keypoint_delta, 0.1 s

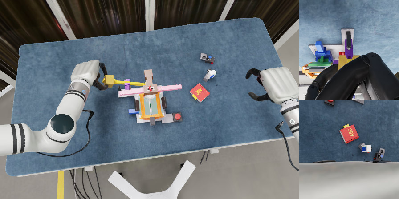R 336 583 273, -51 83 24, -21 -39 89, 46, tips -20 92 116, -35 129 136, -30 86 77, -42 86 60, -61 81 54. L -159 628 314, 58 81 9, -11 -3 99, 35, tips 11 92 115, 33 121 142, 31 83 84, 45 84 67, 61 81 58. Camera 760, 0 93 36, 100 0 0

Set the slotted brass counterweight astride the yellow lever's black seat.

R500500500502503493499498506t500500500i500500500r500500500 L498503500504501464497499534t500500500i500499500
